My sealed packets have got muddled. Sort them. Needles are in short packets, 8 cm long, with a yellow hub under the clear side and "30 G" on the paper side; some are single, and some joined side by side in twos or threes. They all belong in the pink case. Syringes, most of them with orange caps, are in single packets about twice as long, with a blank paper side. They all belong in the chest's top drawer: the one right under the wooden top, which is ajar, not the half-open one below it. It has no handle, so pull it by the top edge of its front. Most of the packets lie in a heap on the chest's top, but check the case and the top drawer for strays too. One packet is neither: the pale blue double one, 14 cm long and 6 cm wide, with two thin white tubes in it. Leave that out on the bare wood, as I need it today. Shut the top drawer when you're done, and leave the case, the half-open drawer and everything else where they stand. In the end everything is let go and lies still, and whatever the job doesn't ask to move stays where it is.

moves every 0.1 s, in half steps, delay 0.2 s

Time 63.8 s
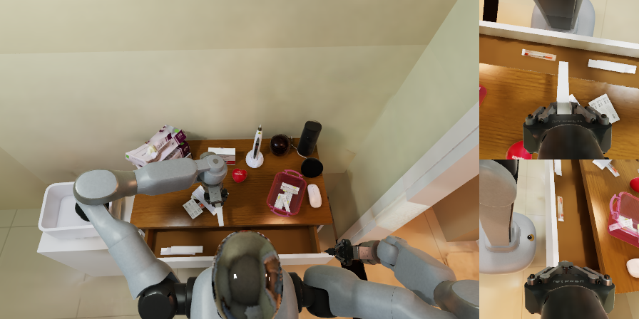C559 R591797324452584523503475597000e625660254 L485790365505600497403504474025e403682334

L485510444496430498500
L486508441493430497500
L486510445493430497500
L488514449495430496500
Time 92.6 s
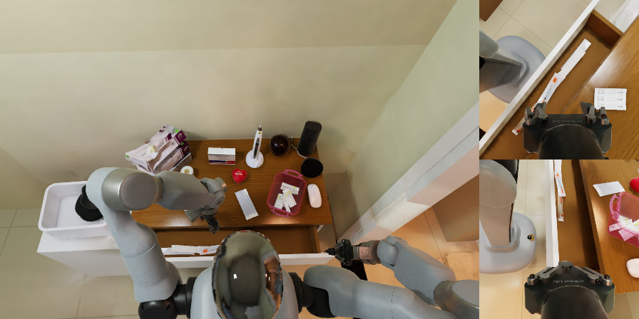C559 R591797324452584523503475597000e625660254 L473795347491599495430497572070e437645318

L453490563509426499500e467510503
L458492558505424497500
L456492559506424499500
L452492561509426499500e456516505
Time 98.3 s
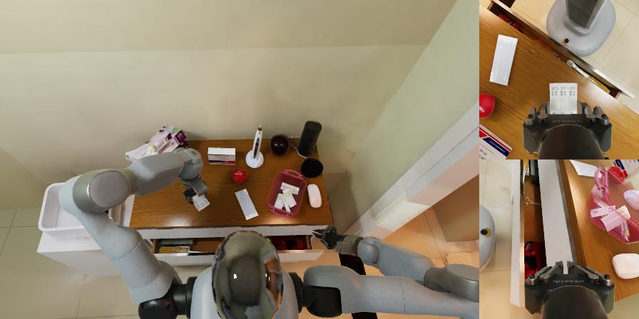C559 R589817351451573548510450586019e644688268 L468786373505600501419505441055e421651318

R532412488499500498540e437408484 L641492521503514486500
R524446486498498497540 L642496520505516485500
R506478487497498499533 L642498523504514484500e533544559
R502496492497500499519 L641500521502514485500e529556564
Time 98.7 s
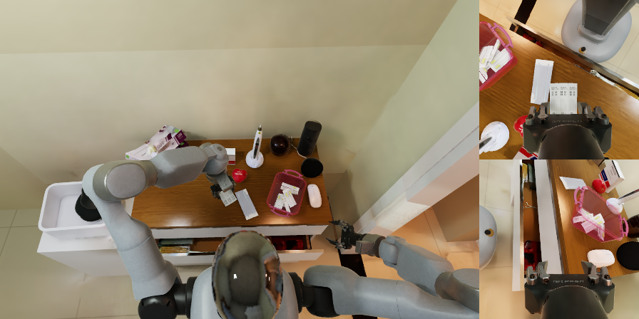C559 R597797346452573549510450586074e632666261 L497783377515599502414515450055e429655328

R498502492498500501508 L643500522502514485500
R498504492 L645498521505514485500
R498504492 L644498523505512485500e553564557
R498502492e503508486 L643500522502514485500e547580560
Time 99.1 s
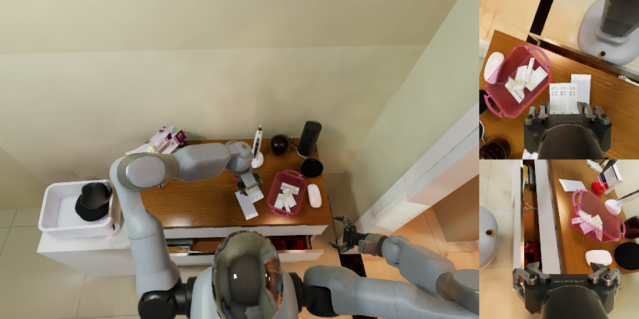C559 R598795346452573548510450586100e630664260 L526783381526597503412525460055e439664339

R499502494e502510485 L630516518502512485500
L613530519503510486500
R496502498 L570562512500506493500e534586542
R496502498 L537586508e514598543
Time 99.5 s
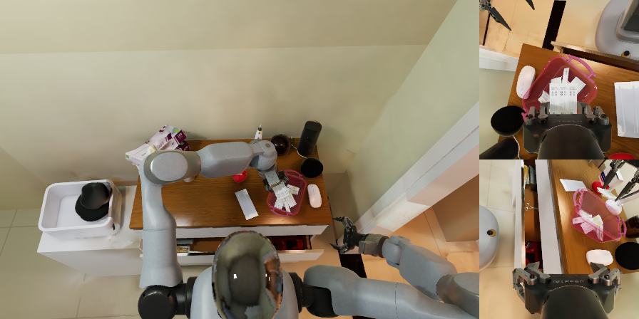C559 R598795345452573548510450586100e630665259 L553785385536593502411535469055e450677349

L518578499497498499514
L514554496500500500513
L504526500500500500510e496536512
Re503508489 L499512498e489528509
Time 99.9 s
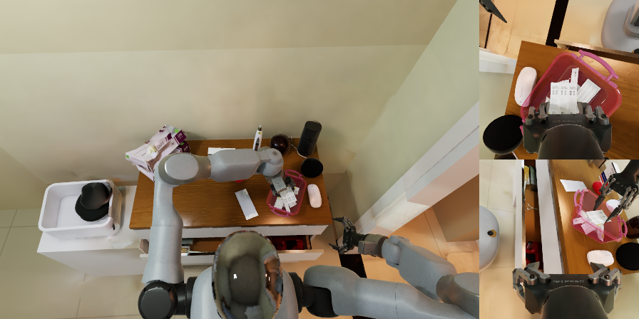C559 R598795345451573548510450586100e630665258 L561799386538593502412537471061e454691355

Re503508489
hold
hold
hold
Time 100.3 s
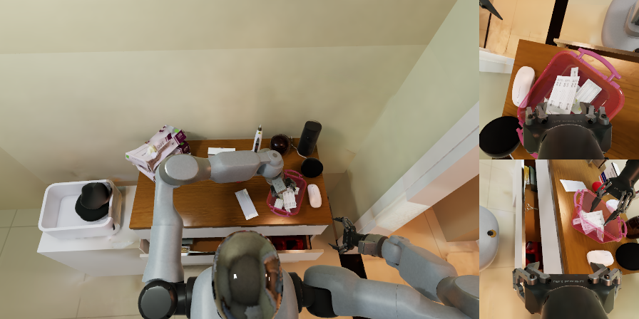C559 R598795345451573548510450586100e631666257 L561801386538593502412536471067e454694356

hold
L499474498
L496448498
L478406494502500499533e453474491
L461384486502500499533e432466484
L443392471501500497523
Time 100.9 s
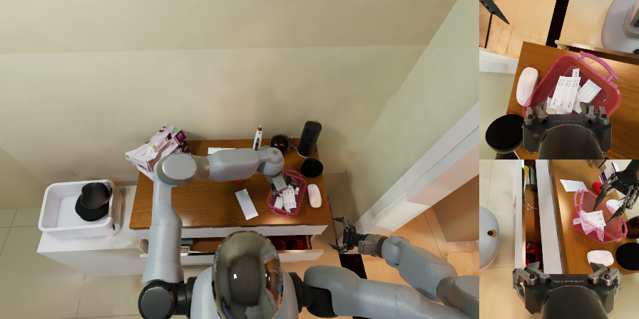C559 R598795345451573548510450586100e631666257 L560794385537593502411536470072e451691355

L429416456500502500506
L439452460
L461468470e450494486
L480488482e472506496
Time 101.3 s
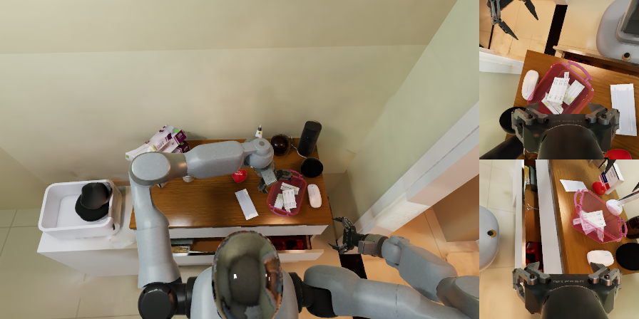C559 R598795345451573548510450586100e631666257 L548775381538593502412537470100e437684351

L493496492
L500502496
hold
hold
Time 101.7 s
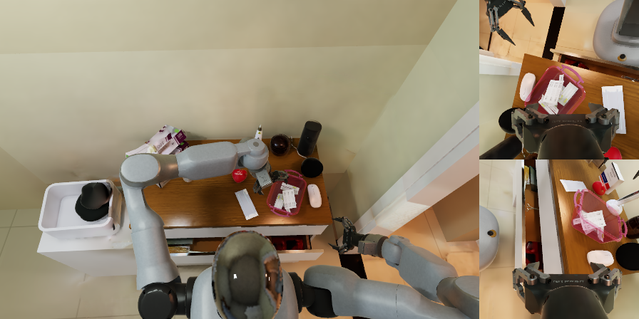C559 R598795345451573548510450586100e631666257 L544772378537593502412536471100e431683349

hold
hold
hold
hold
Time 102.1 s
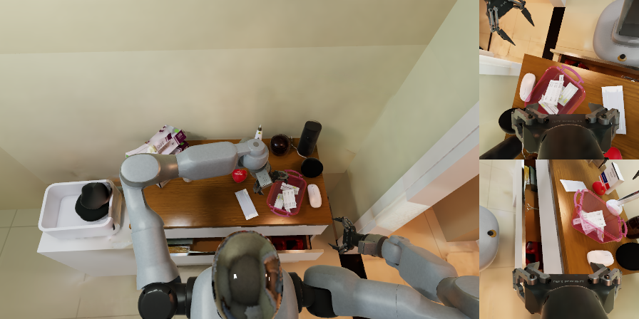C559 R598795345451573548510450586100e631666257 L544772378537593502412536471100e431683349

hold
hold
hold
hold
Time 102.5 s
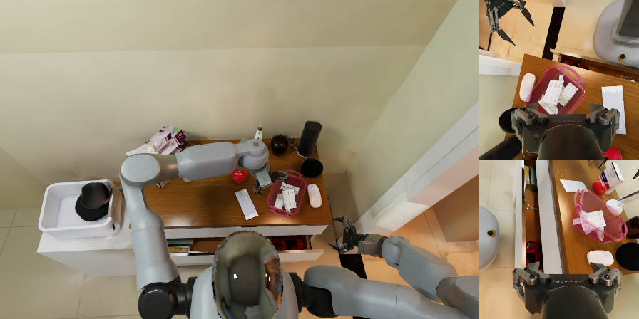C559 R598795345451573548510450586100e631666257 L544772378537593502412536471100e431683349

hold
hold
hold
hold
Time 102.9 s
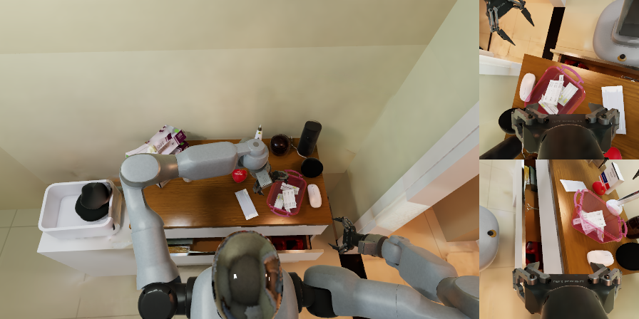C559 R598795345451573548510450586100e631666257 L544772378537593502412536471100e431683349

done
